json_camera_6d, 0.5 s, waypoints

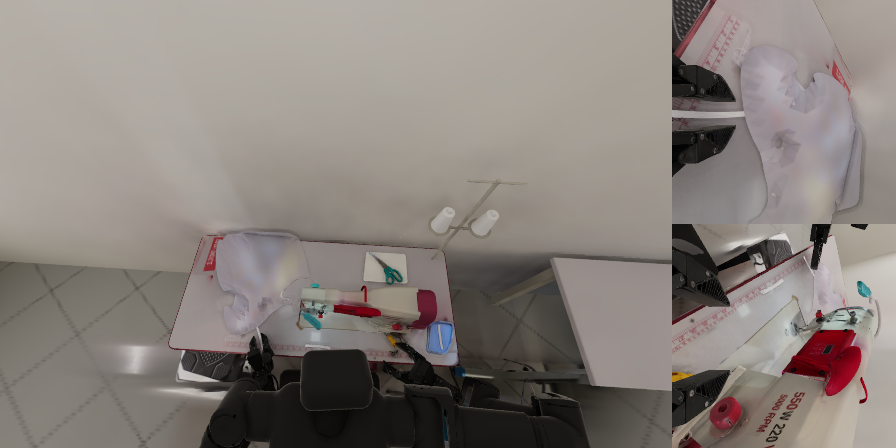R 211 491 1086, -66 -21 72, 63 -67 38, 75. L -328 486 1204, -33 -42 84, 92 -32 20, 30. Camera 1325, 2 -48 -88
{"right": {"position": [0.211, 0.491, 1.086], "rotation": [-0.399, -0.709, -0.581, 0.633, -0.672, 0.385], "gripper": 0.075}, "left": {"position": [-0.328, 0.486, 1.204], "rotation": [-0.188, -0.847, -0.498, 0.923, -0.325, 0.204], "gripper": 0.030}}

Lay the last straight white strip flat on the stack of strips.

{"right": {"position": [0.211, 0.491, 1.086], "rotation": [-0.399, -0.709, -0.581, 0.633, -0.672, 0.385], "gripper": 0.076}, "left": {"position": [-0.330, 0.489, 1.219], "rotation": [-0.183, -0.848, -0.497, 0.927, -0.318, 0.201], "gripper": 0.020}}
